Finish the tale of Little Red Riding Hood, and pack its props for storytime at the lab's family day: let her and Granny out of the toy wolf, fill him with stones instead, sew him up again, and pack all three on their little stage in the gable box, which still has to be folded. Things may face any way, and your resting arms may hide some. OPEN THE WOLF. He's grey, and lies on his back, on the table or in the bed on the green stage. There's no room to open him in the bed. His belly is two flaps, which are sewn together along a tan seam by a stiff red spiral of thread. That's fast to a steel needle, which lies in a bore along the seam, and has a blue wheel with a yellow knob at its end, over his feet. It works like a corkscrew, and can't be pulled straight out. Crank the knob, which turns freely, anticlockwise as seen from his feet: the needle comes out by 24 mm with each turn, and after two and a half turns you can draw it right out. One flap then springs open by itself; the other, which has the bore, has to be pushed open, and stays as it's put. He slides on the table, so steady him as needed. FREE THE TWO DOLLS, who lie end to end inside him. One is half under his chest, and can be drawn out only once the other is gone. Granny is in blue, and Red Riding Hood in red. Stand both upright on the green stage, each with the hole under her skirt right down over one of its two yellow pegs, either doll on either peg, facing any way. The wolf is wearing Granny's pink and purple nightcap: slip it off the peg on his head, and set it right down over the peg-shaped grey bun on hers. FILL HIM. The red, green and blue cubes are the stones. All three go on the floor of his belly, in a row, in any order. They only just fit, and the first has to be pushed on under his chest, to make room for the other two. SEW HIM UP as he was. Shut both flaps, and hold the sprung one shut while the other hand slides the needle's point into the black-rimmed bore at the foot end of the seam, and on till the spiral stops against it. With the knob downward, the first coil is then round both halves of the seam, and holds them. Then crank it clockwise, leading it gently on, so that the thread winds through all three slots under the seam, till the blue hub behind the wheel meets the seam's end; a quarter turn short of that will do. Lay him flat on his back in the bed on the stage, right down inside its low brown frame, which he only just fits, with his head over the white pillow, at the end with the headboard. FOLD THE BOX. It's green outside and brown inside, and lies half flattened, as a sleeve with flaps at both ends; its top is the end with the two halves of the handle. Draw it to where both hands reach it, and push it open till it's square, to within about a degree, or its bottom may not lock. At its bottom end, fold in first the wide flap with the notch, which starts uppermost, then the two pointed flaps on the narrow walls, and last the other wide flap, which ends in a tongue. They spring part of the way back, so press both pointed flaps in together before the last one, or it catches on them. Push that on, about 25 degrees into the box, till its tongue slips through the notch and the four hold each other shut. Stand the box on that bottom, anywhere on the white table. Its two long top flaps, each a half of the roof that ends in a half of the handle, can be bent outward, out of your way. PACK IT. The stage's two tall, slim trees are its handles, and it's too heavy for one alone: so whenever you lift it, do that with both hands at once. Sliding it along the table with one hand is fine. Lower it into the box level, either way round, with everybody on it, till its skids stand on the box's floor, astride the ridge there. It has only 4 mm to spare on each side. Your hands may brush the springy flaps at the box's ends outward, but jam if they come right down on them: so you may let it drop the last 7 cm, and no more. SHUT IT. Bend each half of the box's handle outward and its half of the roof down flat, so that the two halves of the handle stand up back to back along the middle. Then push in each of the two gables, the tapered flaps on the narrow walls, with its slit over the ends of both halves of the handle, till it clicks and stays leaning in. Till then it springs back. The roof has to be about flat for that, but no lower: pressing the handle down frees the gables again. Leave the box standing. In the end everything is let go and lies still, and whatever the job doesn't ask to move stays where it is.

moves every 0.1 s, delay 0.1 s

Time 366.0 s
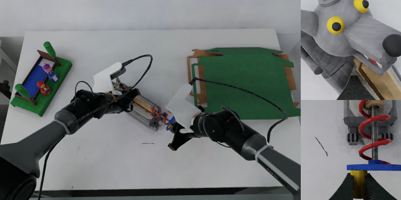C565 R518692319458587525558505581013 L484698342530588538586458529000

R500500500500502501490 L491532478488501506500
R500503497499501501490 L492532479488501506500
R500506495498500500490 L493532480488501506500
R501508493 L493532480488501506500
R500508493 L493532480488501506500
R499510493 L494531482488501506500
R499512493499499500490 L495531483488501506500
R499513494 L495531483489501506500
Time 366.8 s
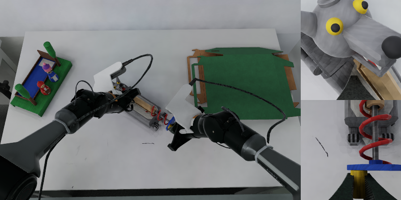C565 R518693318457587525559506581013 L484698342529588538586459529000

R500514495500498499490 L495531483489501505500
R501512495 L495531483489501505500
R502511496 L494531483489501505500
R502509496 L494531483490501505500
